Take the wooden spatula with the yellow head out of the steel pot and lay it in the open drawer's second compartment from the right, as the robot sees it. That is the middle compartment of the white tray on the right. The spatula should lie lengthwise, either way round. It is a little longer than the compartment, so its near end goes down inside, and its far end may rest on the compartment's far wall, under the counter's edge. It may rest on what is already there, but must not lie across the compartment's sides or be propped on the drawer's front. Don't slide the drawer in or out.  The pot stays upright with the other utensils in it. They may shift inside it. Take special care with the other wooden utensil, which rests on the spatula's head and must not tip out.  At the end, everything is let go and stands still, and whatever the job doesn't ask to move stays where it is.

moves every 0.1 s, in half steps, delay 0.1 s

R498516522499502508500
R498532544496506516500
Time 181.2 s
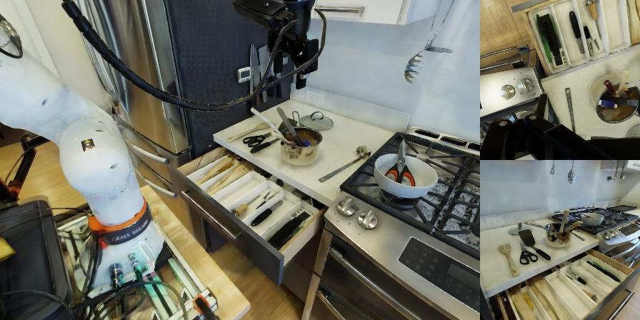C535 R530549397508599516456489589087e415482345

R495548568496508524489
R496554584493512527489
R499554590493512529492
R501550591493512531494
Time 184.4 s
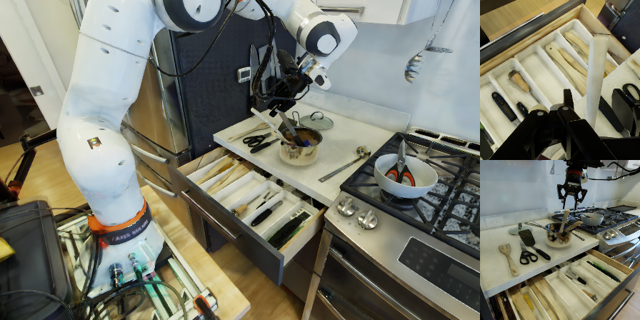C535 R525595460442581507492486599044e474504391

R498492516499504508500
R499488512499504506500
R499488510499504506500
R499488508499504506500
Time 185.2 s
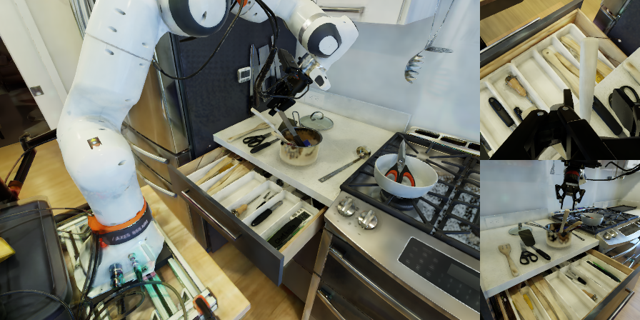C535 R525595461439579507494486599044e475506392

hold
hold
hold
hold
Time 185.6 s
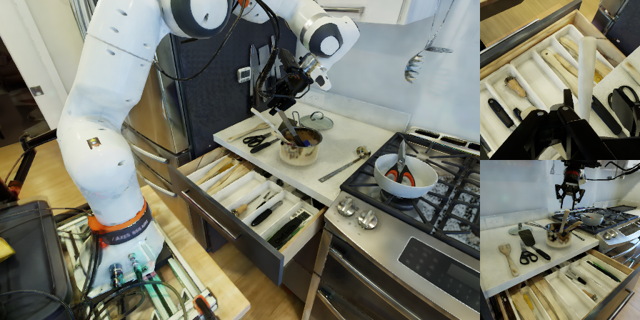C535 R525595462439579507494486599044e476507393

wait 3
R496526504500496500500
R493550509500494502500
R493552509500494500500
R497562510500494500500
R503562510500494496500
R507558511503494494500
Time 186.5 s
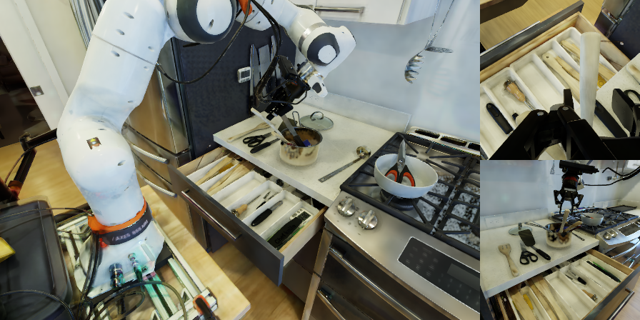C535 R523602463436577506494488599044e478509394

R509550511503494494500
R509544509503494494500
R509538507503494492500
R509534507503494492500
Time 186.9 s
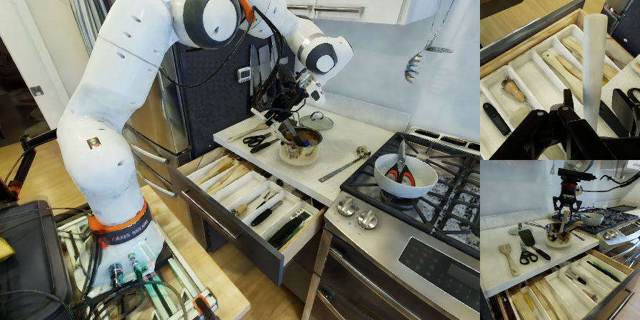C535 R523607464435576505494488599044e479512396

R509532507503494492500
R509532507503494492500
R509532507503494492500
R509532507503494492500
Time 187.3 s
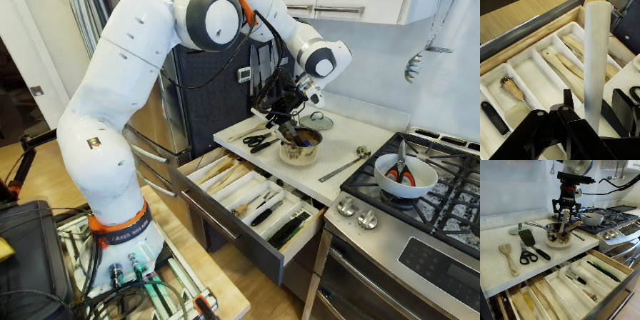C535 R523610464435576505493488599044e480513396

R510526505503494492500
R510520505503496492500
R510514503505496492460
R508512503505496492460
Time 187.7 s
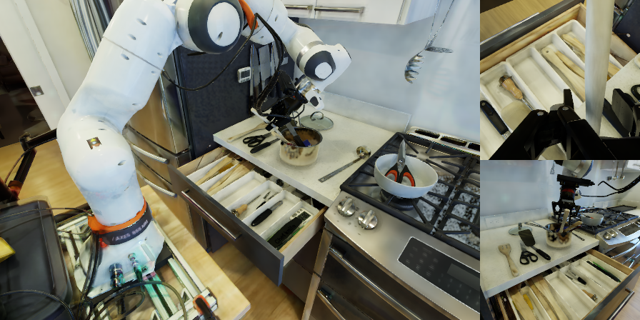C535 R523612465436576505493488599041e480514397

R508512503503494492460
R508512503503494492470
R504510500503496494480
R504510498500496496484
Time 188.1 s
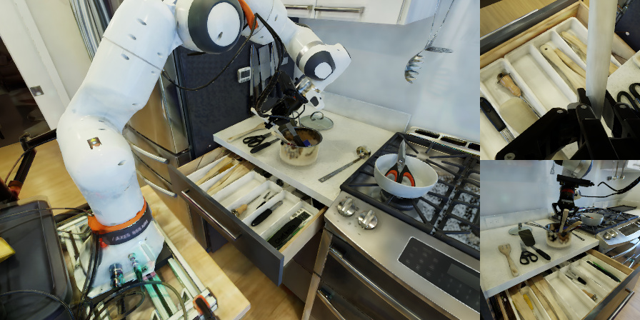C535 R524612466437577506492486599016e480514397

R503508494500498496484
R503508492498498498484
R501506492
R499502492
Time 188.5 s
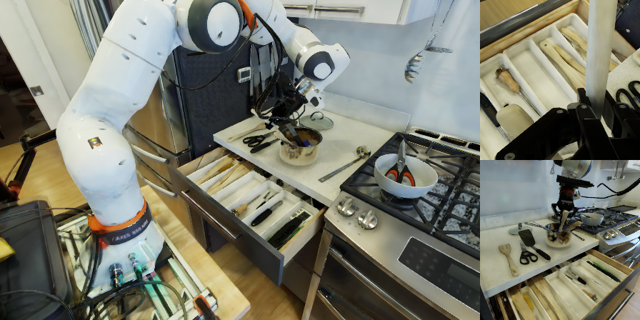C535 R524613466438578505491486599016e480514397

R499500494
R499500494
R499500494
R499500494
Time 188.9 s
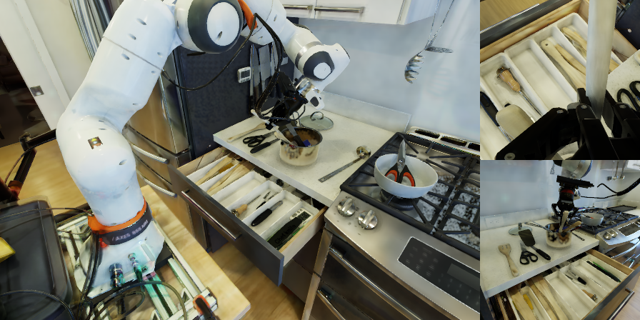C535 R524613465438578505490486599016e480514397

R498500496
R496498498
R496498498
R496498498
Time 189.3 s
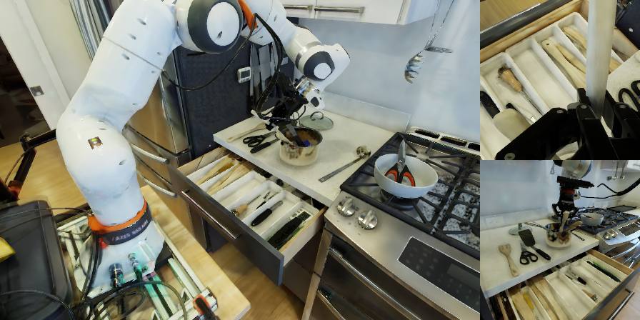C535 R524614465438578504491487599016e480514397

R496498500
R496498500
R496498500
R496498500
R498498500
R498496500
R498496500
R498496500
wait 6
R499494510500508500490
R500492520502516502490
R499488530502524502490
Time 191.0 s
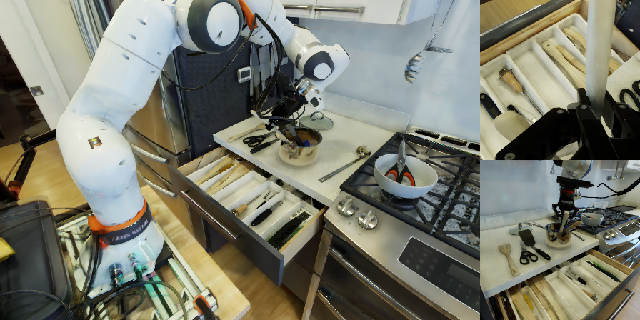C535 R524613465438578504493488599016e480514397

R500486538504528504490
R502486544506532505490
R506486547506534503490
R507486547506536501490
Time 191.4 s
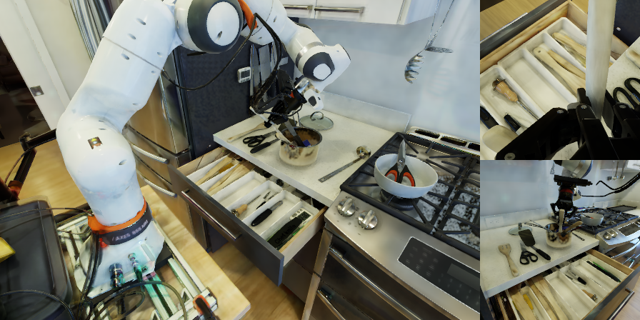C535 R523612469436576511505490599016e480514397

R509484547506536501490
R512482545508536501490
R514480546508536501490
R516478546508536501490
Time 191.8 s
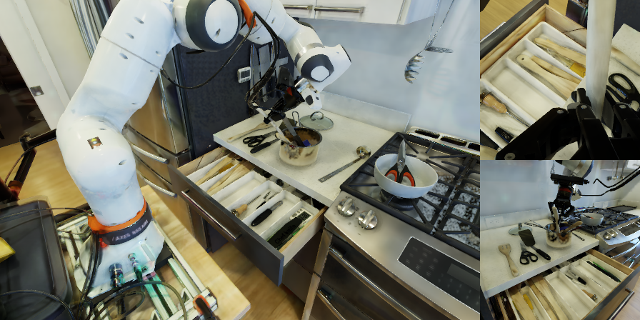C535 R523610474436574520520490598016e479513396

R516478544506536501490
R518476544506536501490
R518476544506536499490
R510466543508534499490
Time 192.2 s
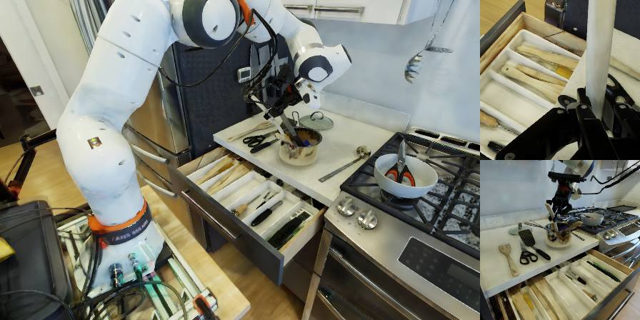C535 R524608479438573529534491594016e478511395

R500456542508530499490
R486444537506522497490
R477438534507516495490
R471438531505512494490
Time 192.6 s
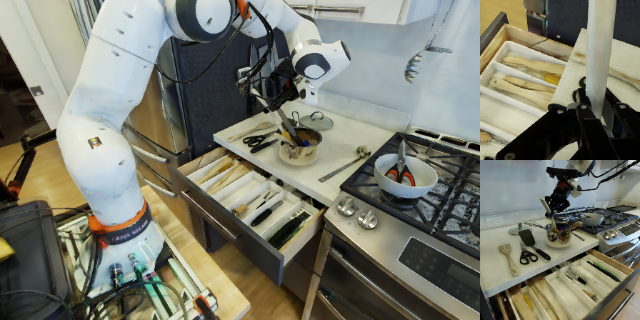C535 R522602483440572535542491590016e475507394

R467438529505510494490
R459438528505508492490
R453434530505508492490
R436426534505508490490
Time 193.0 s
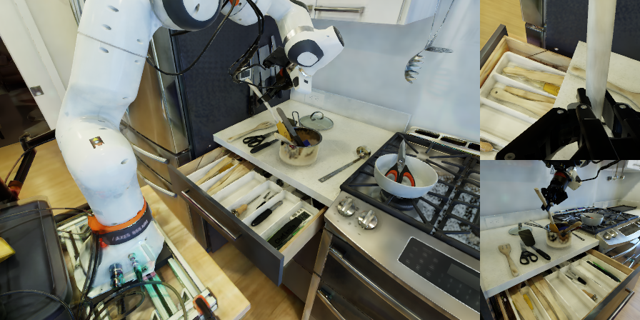C535 R516593485441572535542491590016e469501392

R424416537505508490490
R428422533505508490490
R437432528503508490490
R464458519505508490490
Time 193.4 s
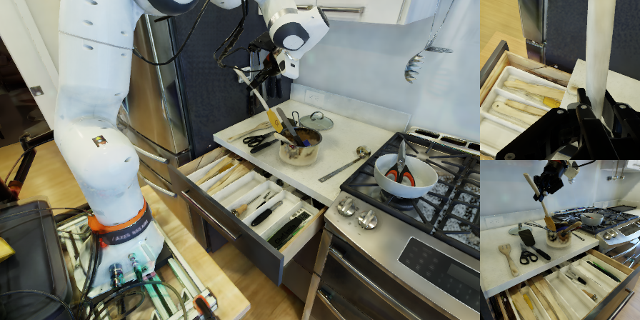C535 R505581490442574535542491590016e462495389

R487480511505508492490
R503496508505508494490
R511504509505508494490
R513504511505508494490
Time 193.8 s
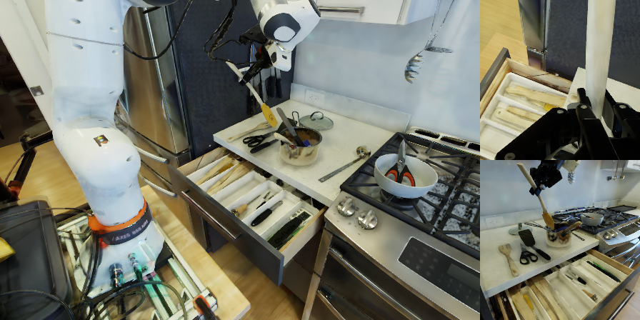C535 R501579490443574535543491590016e458493387

R515500512505508494490
R509496511504506496490
R503492508504504498490
R499492508
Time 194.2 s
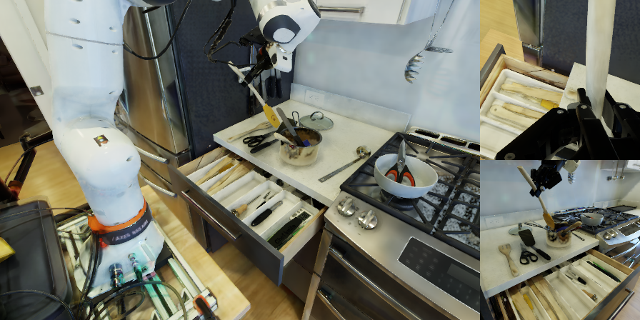C535 R503579491446576537545489589016e458492387

R498496504
R500498502
hold
hold
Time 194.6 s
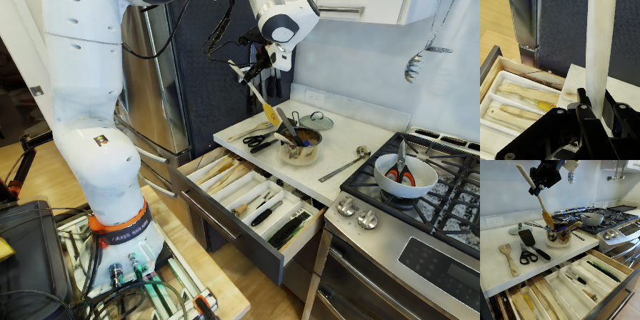C535 R503578491446575538545488588016e457492386

hold
R492506479498490498490
R482512458496480496490
R468518433495470493490
R459522410491460491490
R461516410491462491490
R459514404491460491490
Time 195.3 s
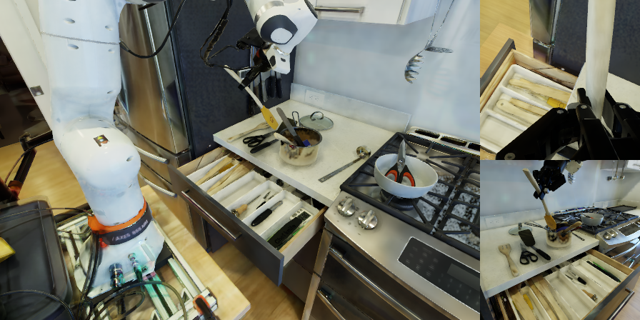C535 R498582483444578529534489594016e456491385

R458514399491458491490
R461514406491460491490
R459516404491458491490
R458516399491456491490
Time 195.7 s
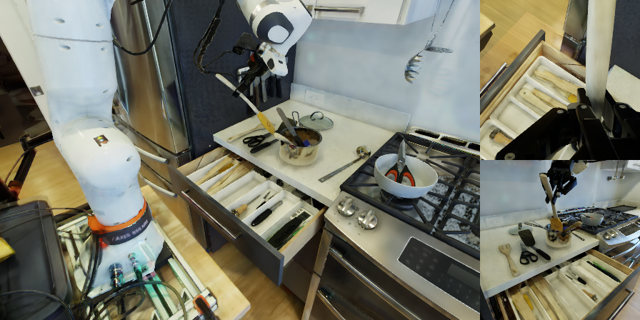C535 R493584472443581517517491598016e452488382

R463514408491460491490
R463516404491460491490
R464518400491458491490
R465516406491460491490
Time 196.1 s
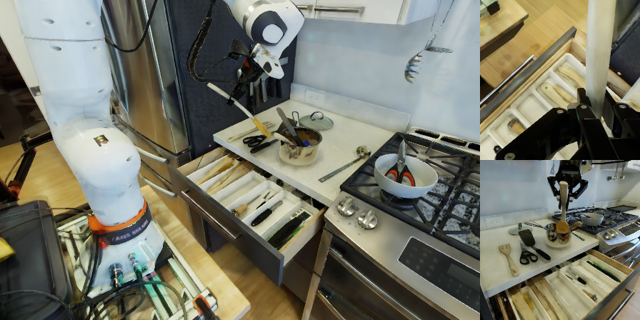C535 R488588460445583505500494600016e449486378

R473524405493460489490
R481530402493460489490
R487536402495460487490
R501548406497462488490
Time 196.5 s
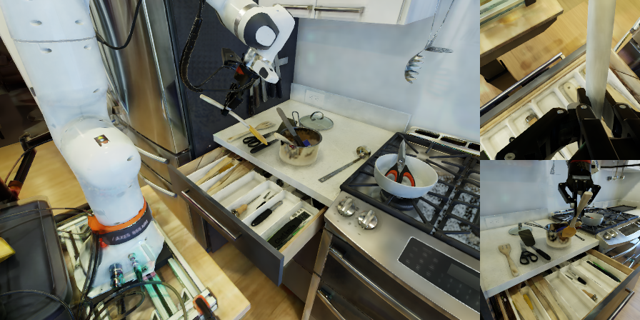C535 R484592448448585493483498598016e445485375

R512556413501464486490
R520562414501466486490
R521544434501474488490
R526546436503476488490
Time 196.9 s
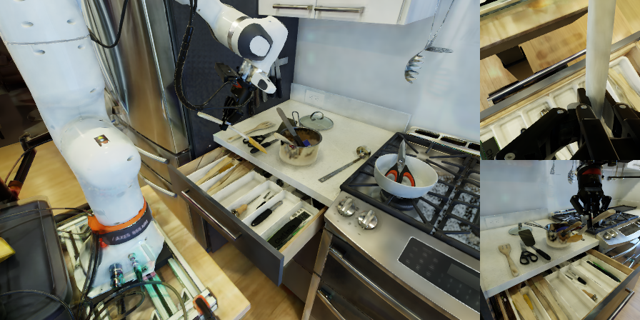C535 R484602437454588486469499595016e443484373

R534548437505476488490
R541558430505474488490
R534544441503478490490
R534546441503478490490
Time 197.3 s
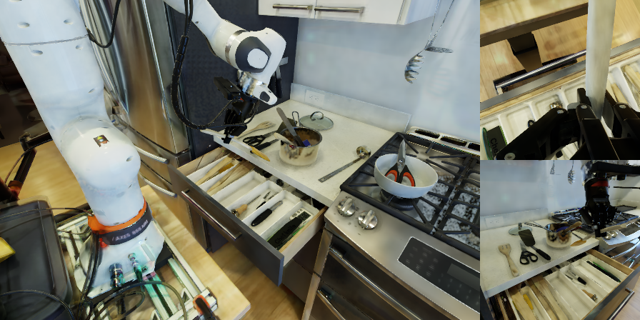C535 R487610429459590485461498592016e443483372

R538550439503476488490
R541560434505474488490
R535546445503478490490
R536548443503478492490
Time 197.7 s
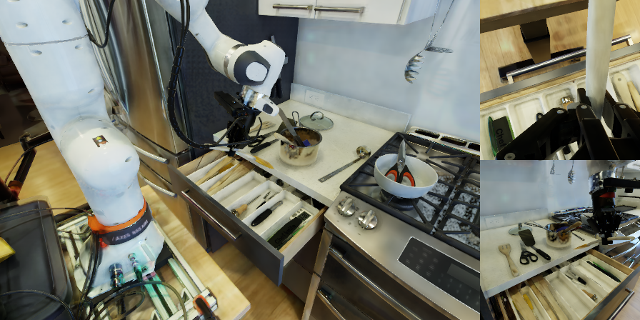C535 R490618422464592484454498589016e444483372

R540554442503476490490
R545564434503472488490
R537552445503478492490
R537554445501476492490
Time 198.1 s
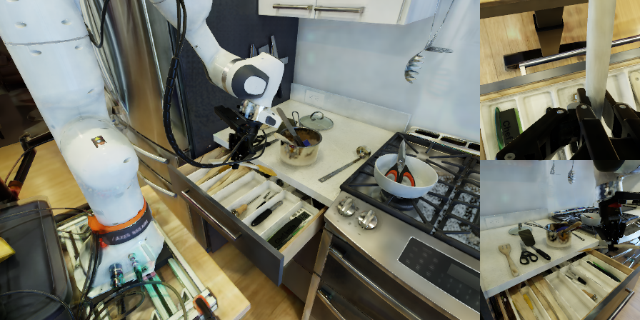C535 R493626414469594483447498585016e445484371

R542558444503474492490
R546566438503472490490
R537554449501478492490
R541558452501478492490
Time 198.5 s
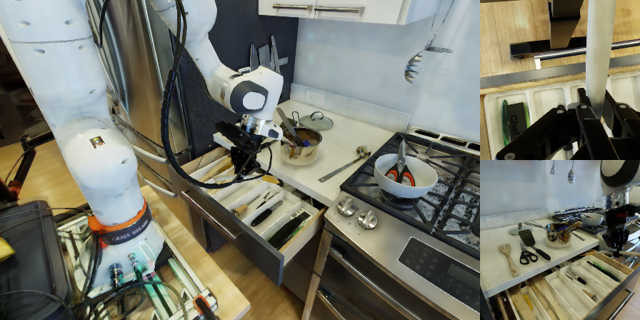C535 R497634407474595483440498580016e448485372

R546564456503476490490
R555574453505474488490
R561582468507476487490
R566586486510480485490
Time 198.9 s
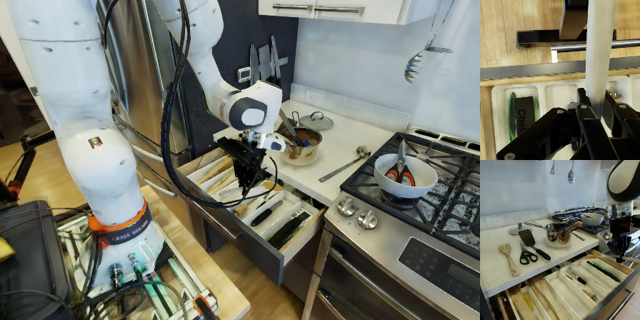C535 R502643402481597485435499576016e453487375

R562578502507482487490
R565576518507486487490
R569574533509488487490
R571566539509490489490
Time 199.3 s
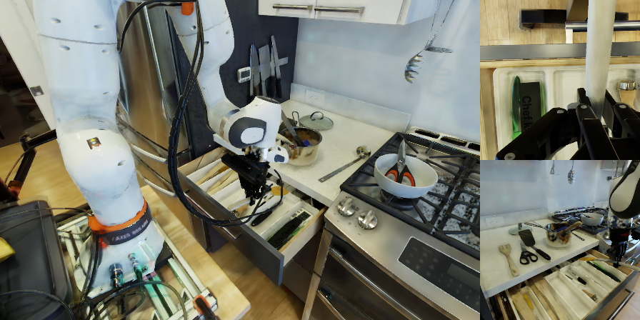C535 R508653403490599490432500573016e461491380

R572570545511492487490
R573574551515492487490
R568570547513492487490
R570574547515492485490
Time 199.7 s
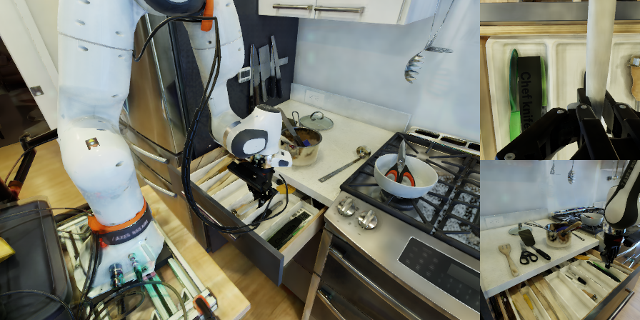C535 R515661409498600497431501573016e469498384

R574576549518494482490
R558562540515494485490
R553566535515494485490
R549568533518492484490
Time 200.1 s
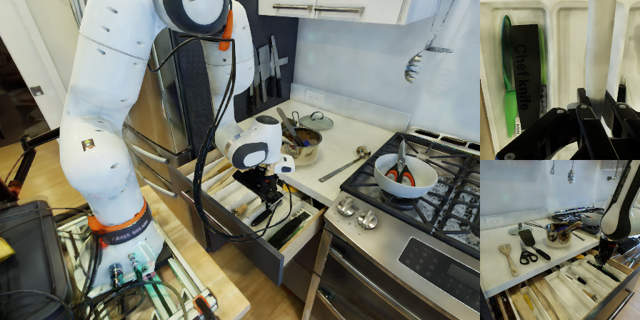C535 R522668415506600505432501573016e477505387

R543574528520492482490
R534580521520492482490
R525566512513492487490
R521564512511492487490
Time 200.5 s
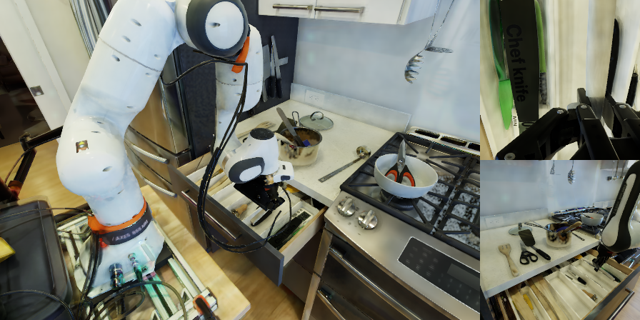C535 R525676417516598514432500573016e485513387

R519556514511492489490
R519552516511492489490
R515546513509490491490
R515542512509490491490
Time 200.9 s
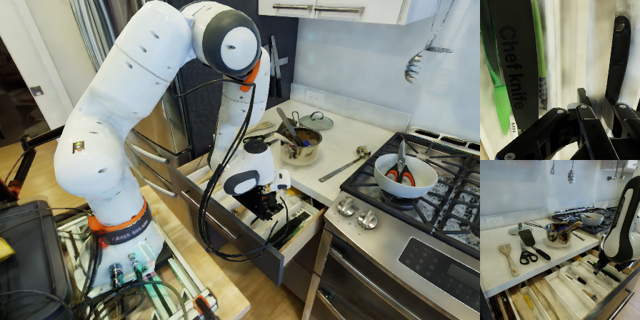C535 R526681417521596519432500574016e491520386

R515540512509490493490
R513538511507490493490
R513540511507490493490
R513540511507490493490
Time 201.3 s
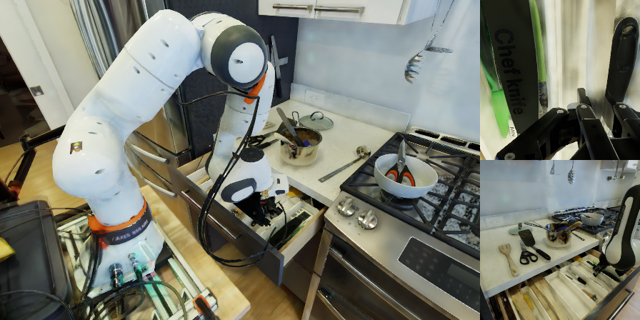C535 R526684417524594522433501574016e494525386

R511536513507490495490
R511530511504490496490
R511524511502490498490
R513518511502490498490
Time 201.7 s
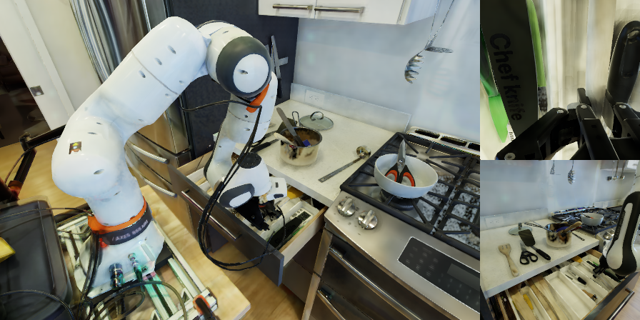C535 R526687417526594523433500574016e496529385

R511516513502490498490
R511516511502490498490
R509516507500492498490
R506514505500494500490
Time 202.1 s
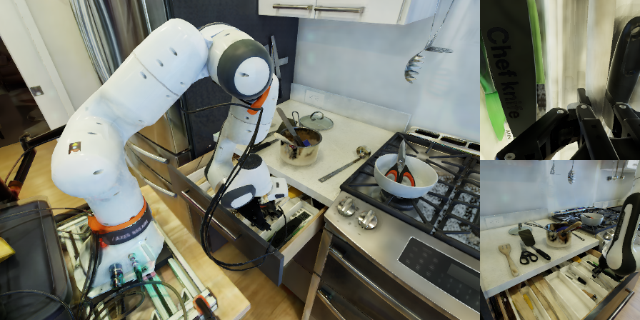C535 R528687418526593525430500572016e497530385

R502508502
R500504502
hold
hold
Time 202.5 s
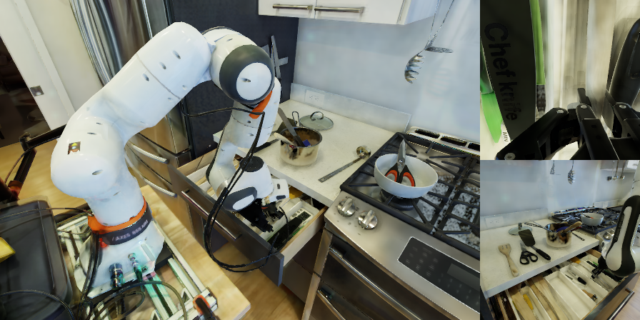C535 R528689418526593525429500571016e498532385

R498498500500500500517
R498498500500500500517
R498498500500500500517
R498498500500500500509
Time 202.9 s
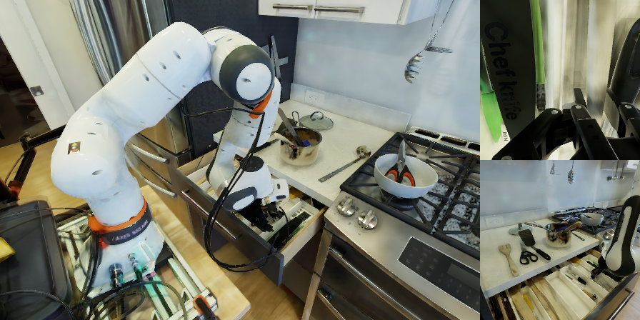C535 R528689419526593526429500571033e498532385

hold
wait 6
R496470496498500502500
R494442495495500506500
R491398491491500509500
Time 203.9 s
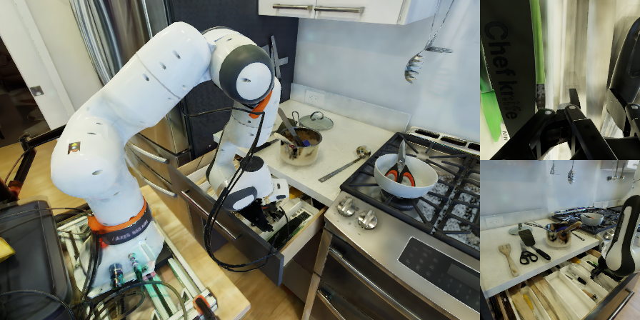C535 R528687419526593526429500570033e496528384

R485362487487500513500
R480338482484502517500
R474324479484504517500
R470344477485506515500
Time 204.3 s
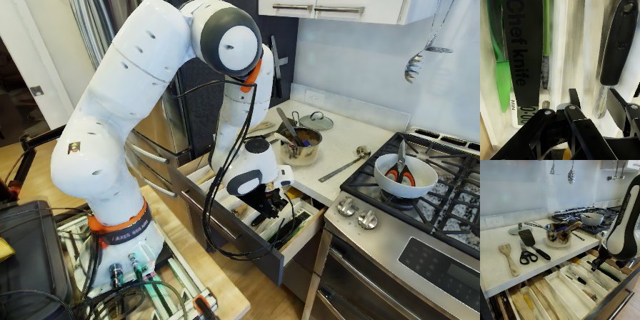C535 R530670419521595522427501568033e487513381

R466368477487508513500
R468414479491508511500
R471452485495508508500
R475480490497508508500
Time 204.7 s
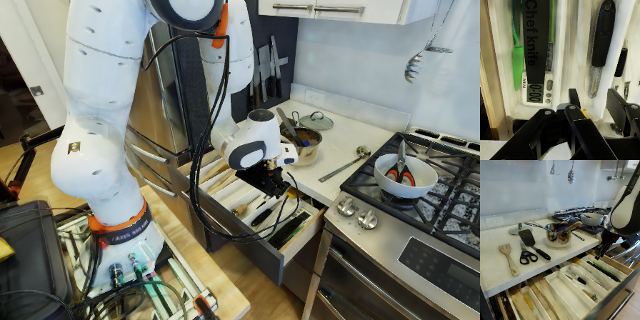C535 R528654417518597518427502568033e474498377

R481494492497508506500
R487498493497508506500
R490496495497508506500
R492494497500506504500
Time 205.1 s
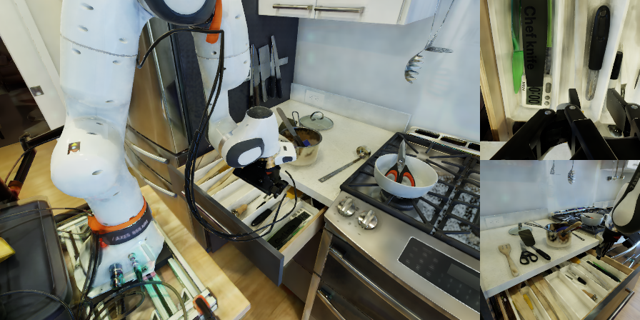C535 R526655416517597516428501569033e472497376

R494492501
R496494504
R498496500
hold
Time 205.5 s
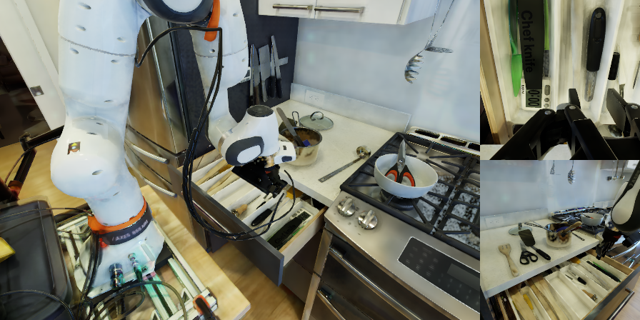C535 R525654416516597516429500570033e471496376

hold
hold
hold
hold
hold
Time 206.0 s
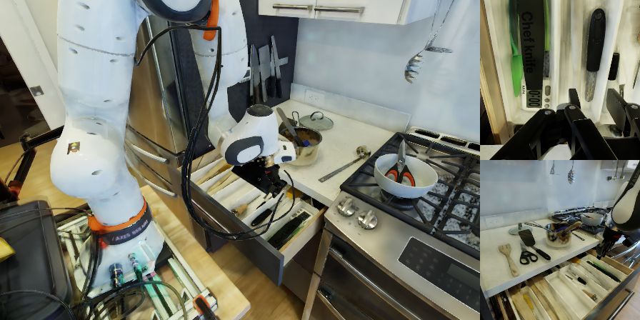C535 R525654416516597516429500571033e471496376

hold
hold
hold
hold
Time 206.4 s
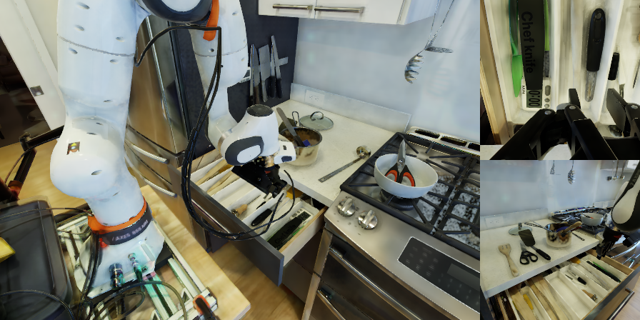C535 R525653416516597516429500571033e471496376

hold
hold
hold
hold
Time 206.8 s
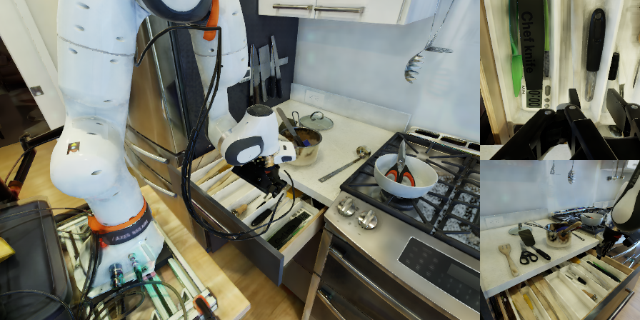C535 R525653416516597516429500571033e471496376

hold
hold
hold
hold
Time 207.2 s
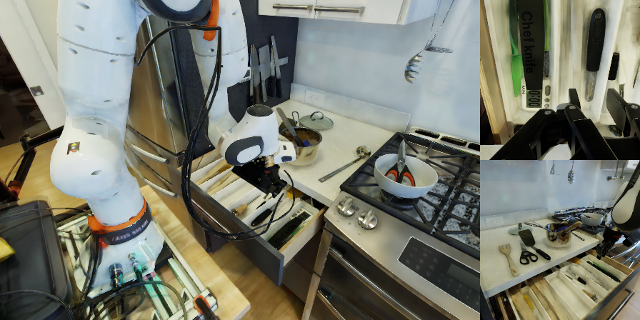C535 R525653416516597516429500571033e471496376

done
